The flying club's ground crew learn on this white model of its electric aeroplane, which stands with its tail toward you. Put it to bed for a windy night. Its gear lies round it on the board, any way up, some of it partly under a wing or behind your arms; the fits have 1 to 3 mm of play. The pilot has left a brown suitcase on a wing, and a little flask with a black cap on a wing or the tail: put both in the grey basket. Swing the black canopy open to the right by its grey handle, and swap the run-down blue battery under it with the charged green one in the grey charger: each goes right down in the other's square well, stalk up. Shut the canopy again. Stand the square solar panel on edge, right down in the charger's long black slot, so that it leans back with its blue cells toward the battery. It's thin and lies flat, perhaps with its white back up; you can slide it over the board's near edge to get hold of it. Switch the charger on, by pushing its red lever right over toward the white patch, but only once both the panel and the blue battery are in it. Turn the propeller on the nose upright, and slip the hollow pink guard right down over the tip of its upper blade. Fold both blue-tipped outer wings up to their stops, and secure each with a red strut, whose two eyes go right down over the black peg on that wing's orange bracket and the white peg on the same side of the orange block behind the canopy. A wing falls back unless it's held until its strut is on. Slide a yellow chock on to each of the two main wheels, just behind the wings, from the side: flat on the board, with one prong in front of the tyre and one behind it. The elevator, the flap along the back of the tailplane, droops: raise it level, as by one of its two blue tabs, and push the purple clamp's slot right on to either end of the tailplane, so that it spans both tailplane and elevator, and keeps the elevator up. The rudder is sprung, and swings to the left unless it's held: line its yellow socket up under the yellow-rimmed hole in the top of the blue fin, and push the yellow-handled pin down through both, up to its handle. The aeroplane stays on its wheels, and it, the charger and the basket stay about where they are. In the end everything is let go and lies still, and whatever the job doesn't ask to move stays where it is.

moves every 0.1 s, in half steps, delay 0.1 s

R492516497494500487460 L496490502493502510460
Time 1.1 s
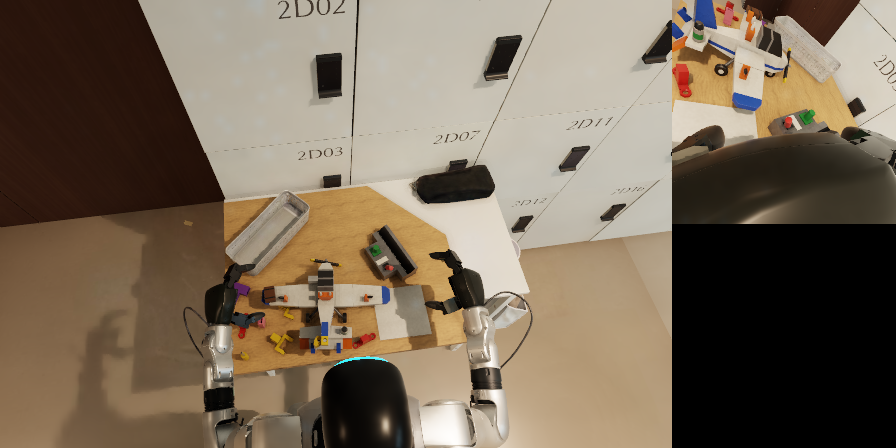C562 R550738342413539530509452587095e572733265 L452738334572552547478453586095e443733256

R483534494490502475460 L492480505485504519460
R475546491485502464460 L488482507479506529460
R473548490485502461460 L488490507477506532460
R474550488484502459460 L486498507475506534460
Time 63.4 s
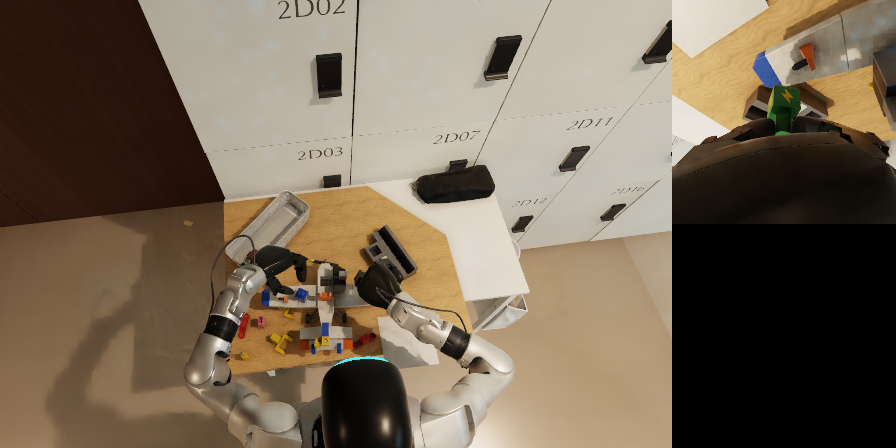C562 R522744340517588543407500537013e573720289 L473741339542586472556499583024e437711285

R503512492
R505516496
R506516499502500501492
R507514500
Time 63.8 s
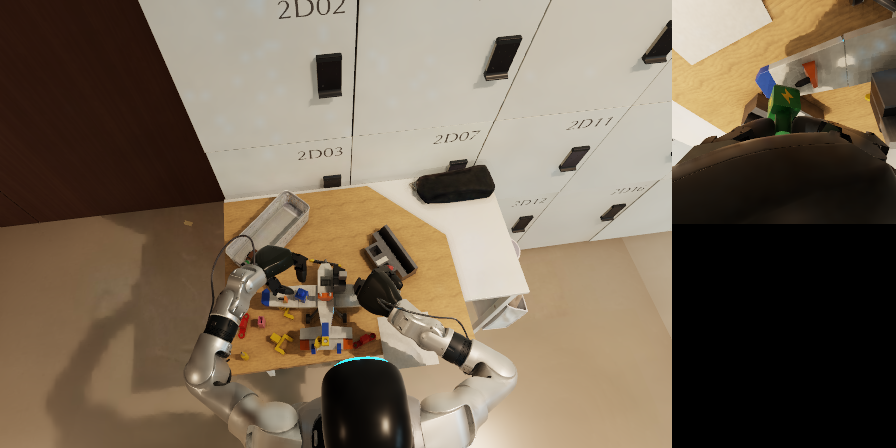C562 R522746338515588545406499533013e574721287 L473741339542586472556499583024e437711285

R506516502
R508516503
R507514504
R507508504
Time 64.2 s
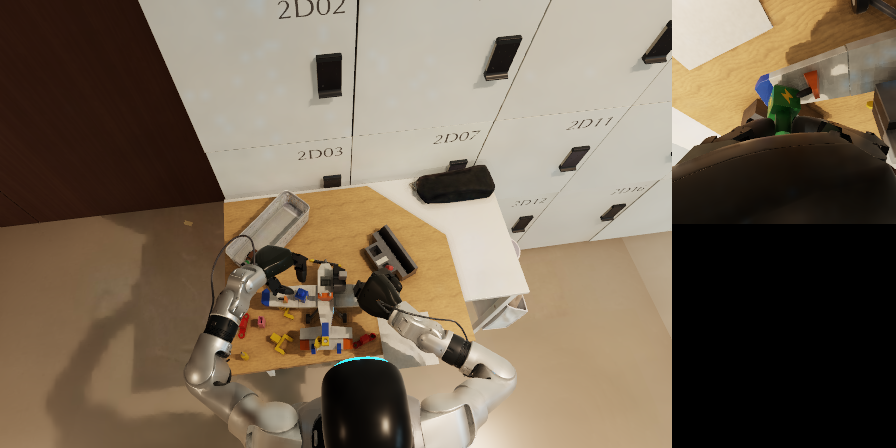C562 R522749337515588545405500532013e574721286 L473741339542586472556499583024e437711285

R505504503
R507500504
R507500504
R507500504
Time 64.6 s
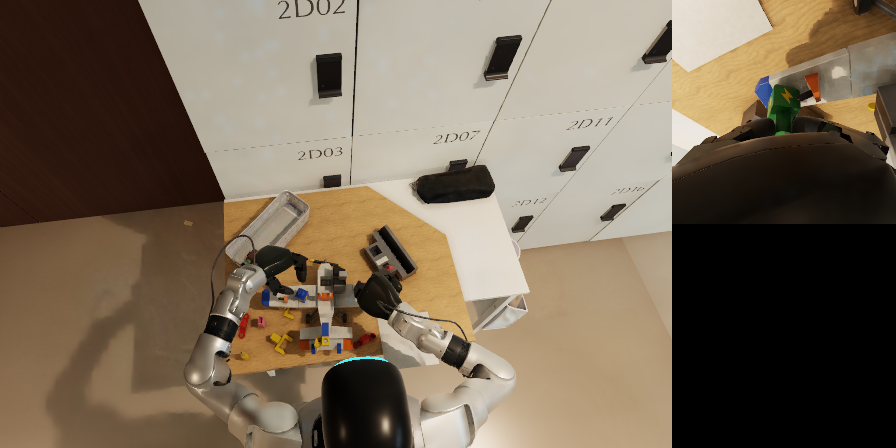C562 R522749337515588546405500532013e574722286 L473741339542586472556499583024e437711285

R507500504
R505500503
R503500502
hold
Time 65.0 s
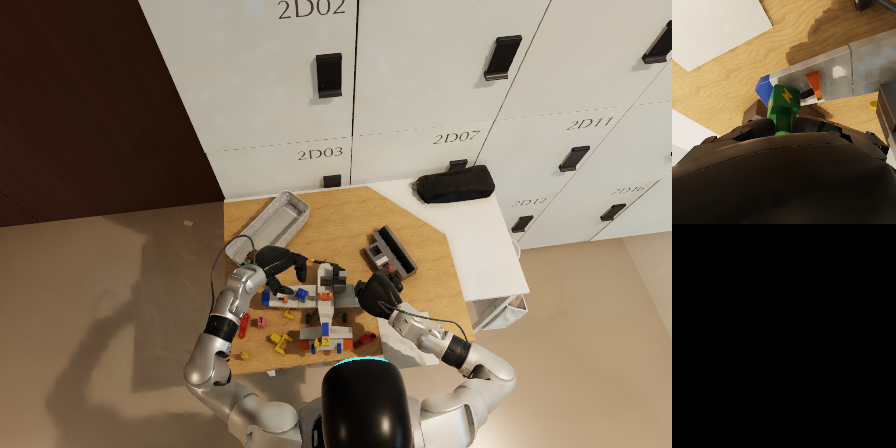C562 R522749338515588546406499533013e574722286 L473741339542586472556499583024e437711285

hold
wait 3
R500500500500500500521
R500500500500500500521
R500500500500500500516
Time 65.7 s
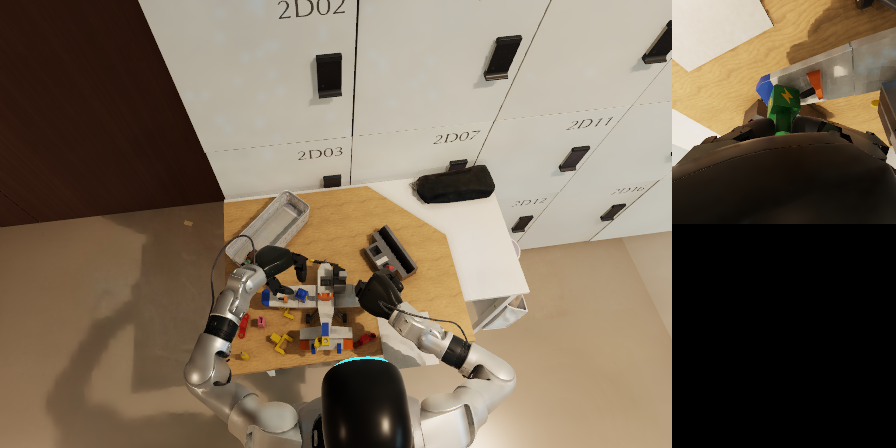C562 R522749338515588546406499534015e574722286 L473741339542586472556499583024e437711285

R500500500500500500511
R500500500500500500508
R500500500500500500507
R500500500500500500506
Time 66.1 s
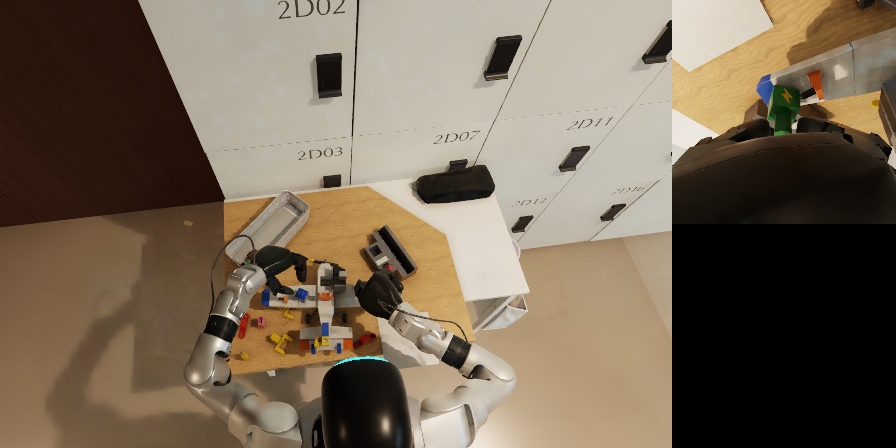C562 R522749338516588546406499534022e574722286 L473741339542586472556499583024e437711285

R500500500500500500505
R500500500500500500505
R500474500499500502505
R500450500499500502505
R510444495491506513505
R523454494483514522505
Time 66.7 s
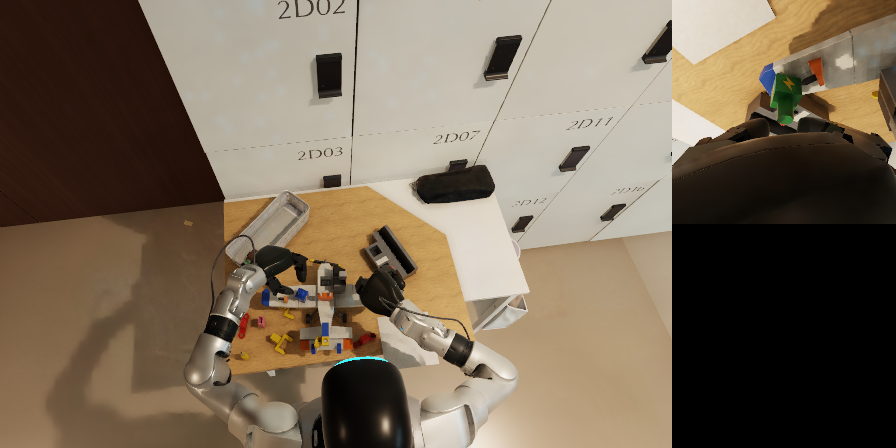C562 R523745338516588545406499535023e575720286 L473741339542586472556499583024e437711285

R534470496478522531500 L521484501501504503514
R535478497475526534500 L544468502502508504514
R533484497478524531500 L565462502504510505512
R530484498483520527500 L575470499503510507509
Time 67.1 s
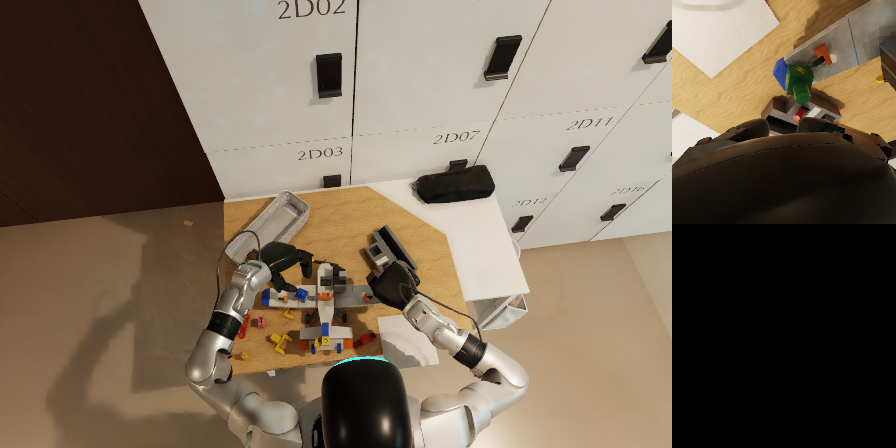C562 R529740338506595532413489548023e578718284 L478737339541587473558498581030e438710287

R525486497485516523500 L575474499502510508507
R525488497485516523500 L577486500503512509506
R524486499485516523500 L578496501503512509505
R527488499485518523500 L581504500503512509505
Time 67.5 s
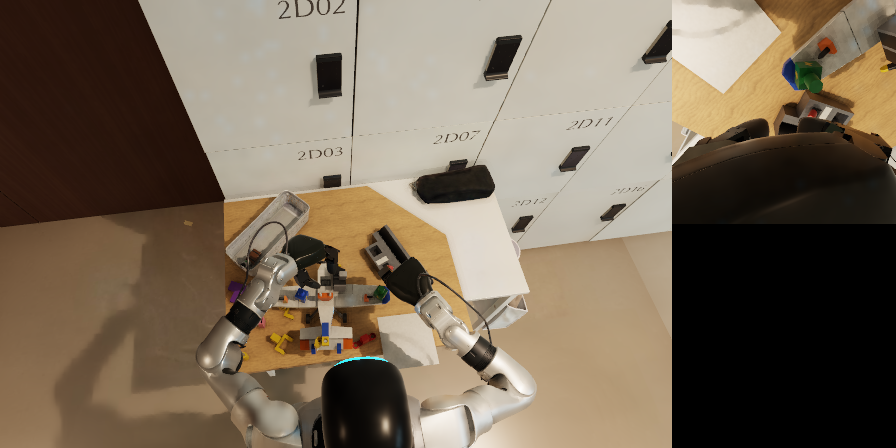C562 R534739337495598522421483559023e580716281 L492732340536589472564498576033e443708293

R519490500490512515500 L549506501503506507500
R521492501491512513500 L549510501505506508500
R523490501489514517500 L559512505505506508500
R529490500484518521500 L579514504506510509500
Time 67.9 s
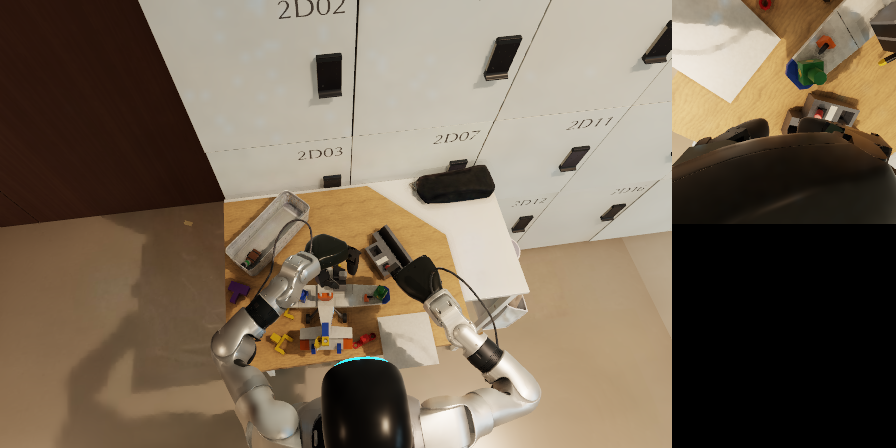C562 R537737337487598515428480566023e582715279 L503732339532591472569499572034e450708297

R533488500482520524500 L572530506505510510500
R535488501481520526500 L568542506505510510500
R531488501486518522500 L551540507506506509500
R532486499485518523500 L542534506507506507500
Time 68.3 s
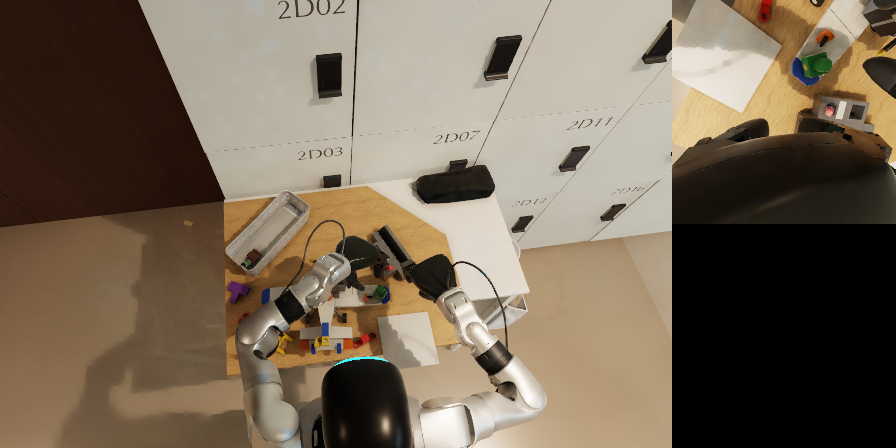C562 R542736336475596507439478576023e583714276 L517736339526592472574500567034e460709302

R537486498481522526500 L536530507506504506500
R543484499478526531500 L524522504504504505500
R543484499477526532500 L509512504
R543484499477526532500 L501504503
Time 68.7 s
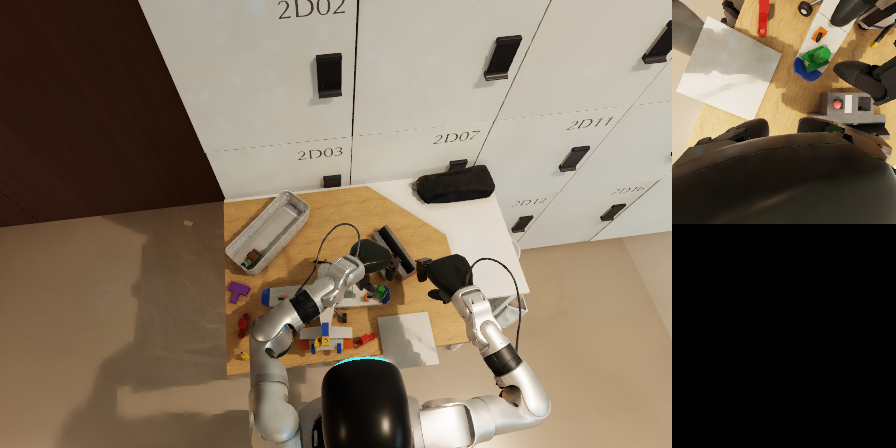C562 R548734336460592500453480586023e584714273 L523741340524593473575500566034e466710303

R544482498477526532500
R544482498477528532500
R544482498477528532500
R531486501484518521500
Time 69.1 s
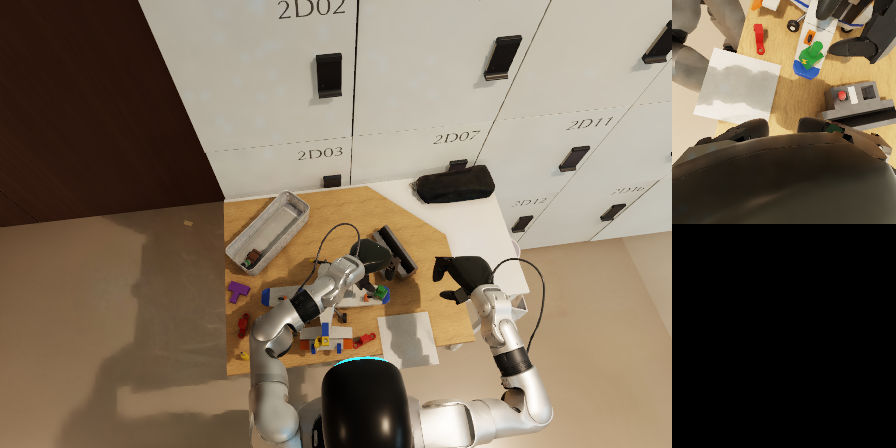C562 R555732336443582495471486595023e585714271 L522741340523594473575500566034e466710303

R526488500488516518500
R525490497486514517500
R527488499487516520500
R520492499491510513500
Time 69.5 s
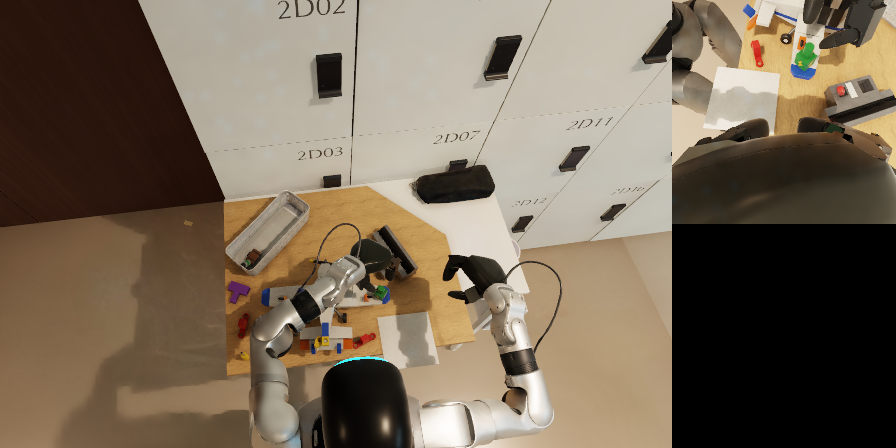C562 R560731336433574494482492598023e585713271 L523741340523594474575500566034e466710303

R517492499492510512500
R517492499491510511500
R520492499490512512500
R520492499491510513500
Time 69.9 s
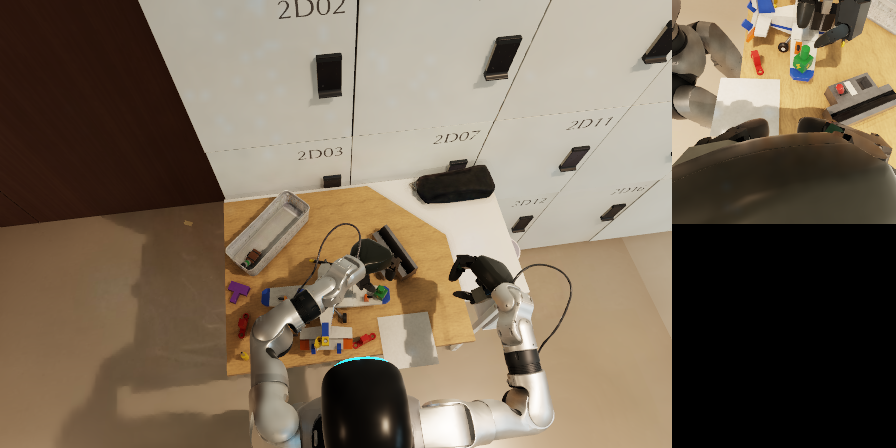C562 R562731335427568494489497599023e585713271 L523741340523594474575500566034e466710303

R519490500492510512500
R512492500496506507500
R506494502
R503492502
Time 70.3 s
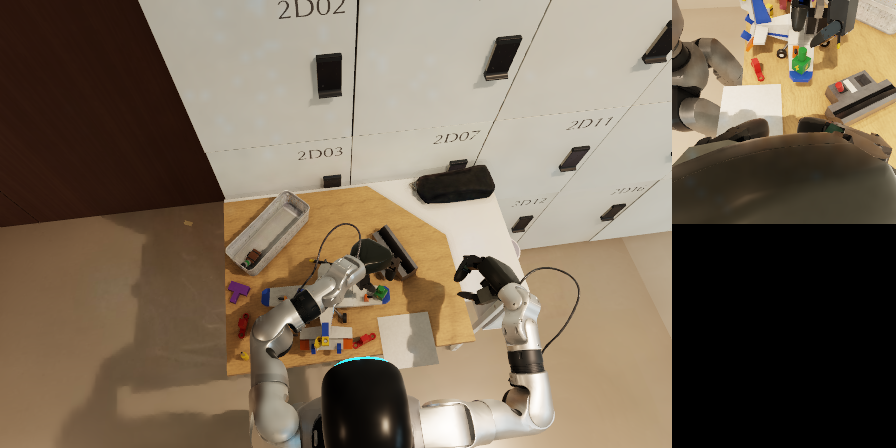C562 R565730335423563495494501600023e585713271 L523741340523594474575500566034e466710303

R503492502
R502492501
R502492501
R502492501
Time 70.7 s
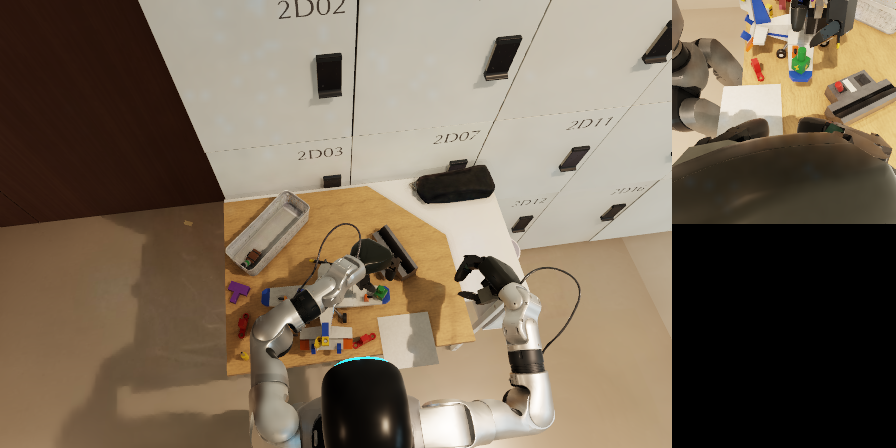C562 R565730335423563495494501600023e585713271 L523741340523594474575500566034e466710303

R502496501
hold
hold
hold
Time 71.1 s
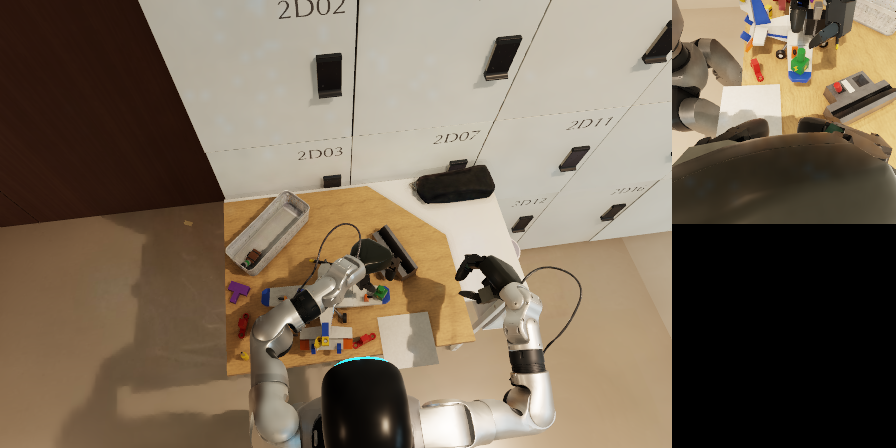C562 R565729335423563495494500600023e585713271 L523741340523594474575500566034e466710303

hold
L501512498500504500500
L502522497
L502528494500506500500
L499526494
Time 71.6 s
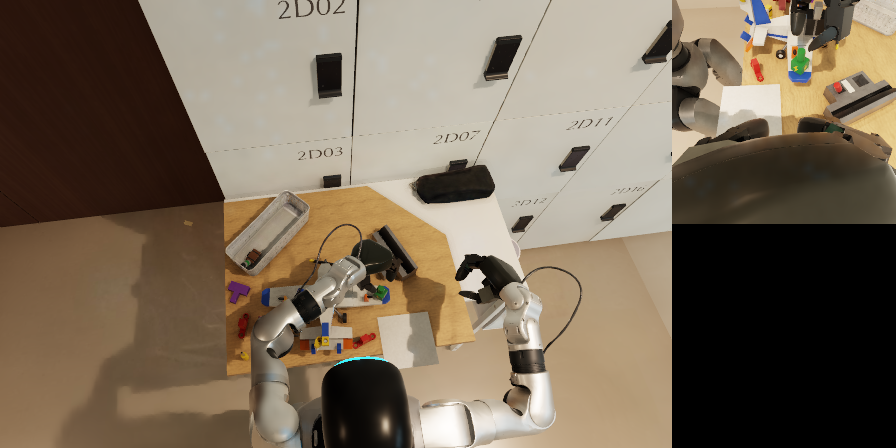C562 R565729335423563495494500600023e585713271 L523743340522594474577499564034e466711303

L501522496
L501522496
L501522496
L501522496
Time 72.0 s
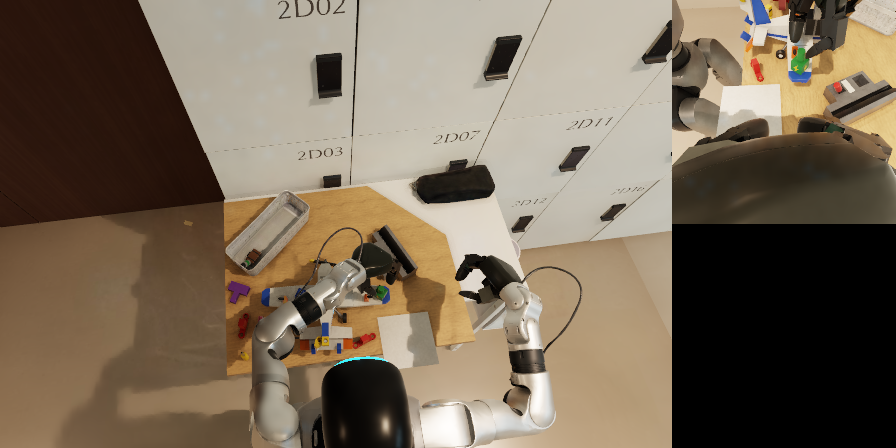C562 R565729335423563495494500600023e585713271 L523746340522594474578499563034e467712302

L501520496
L499514497
L499510497
L499506497
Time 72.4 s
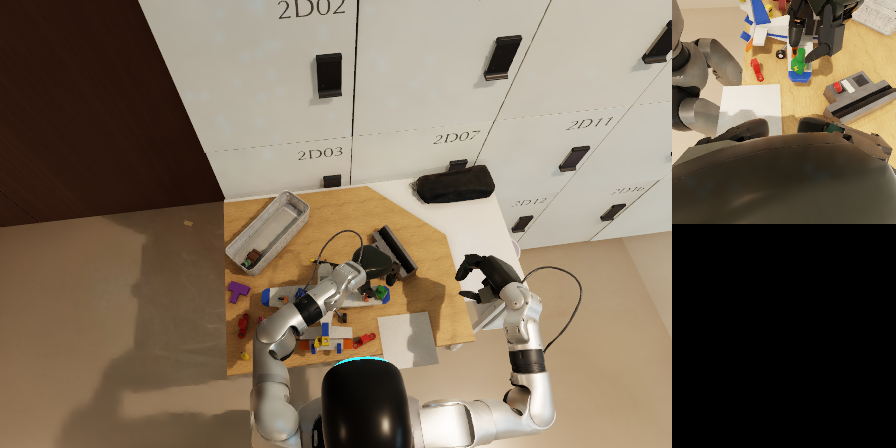C562 R565729335423563495494500600023e585713271 L524748339522594474578499563034e467713302

L499506497
L498506496497502501464
L498506496497502501464
L499504497499502502476
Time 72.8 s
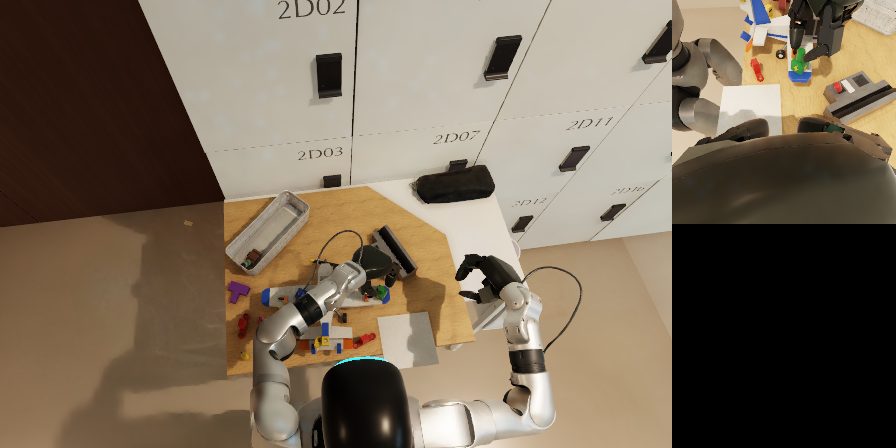C562 R565729335423563495494500600023e585713271 L524748339522594474578499563020e467713302

L499504497499500502491
L499504497499500502491
L499502497500500500491
hold
hold
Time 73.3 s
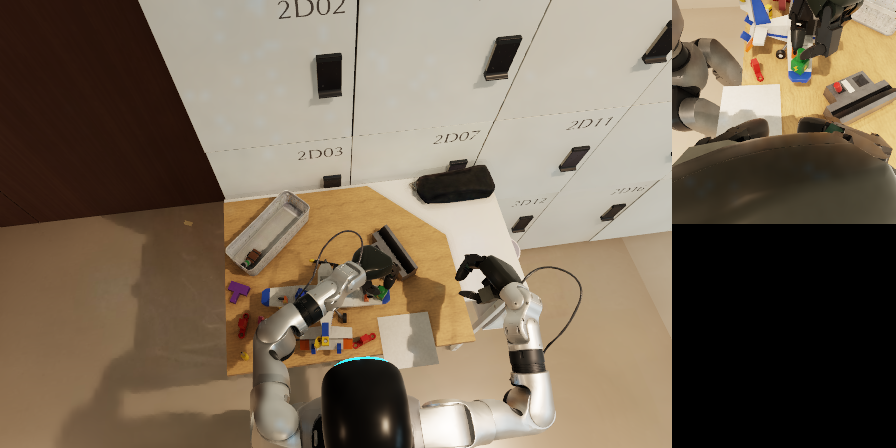C562 R565729335423563495494500600023e585713271 L524748339522594474578499563013e467713302

hold
hold
L498482499
L498462499
L499444502
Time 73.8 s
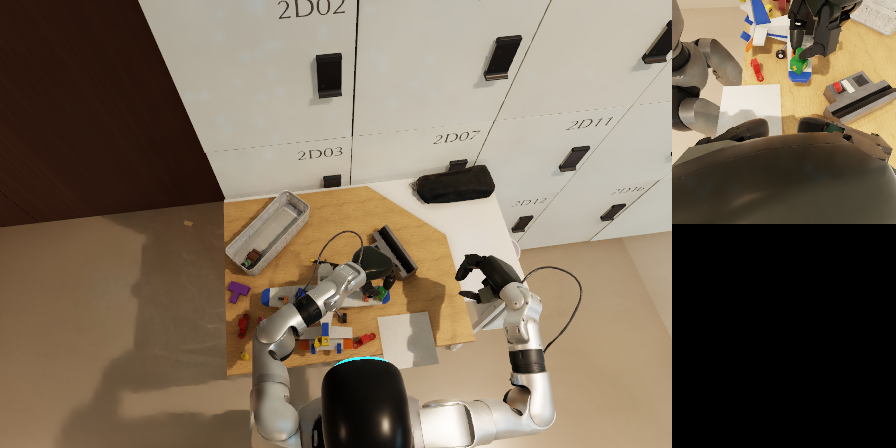C562 R565729335423563495494500600023e585713271 L523748339520594473578501562013e467713302

L503428507
L503416507502496497491
L498404506502494497491
L476404511502482497491
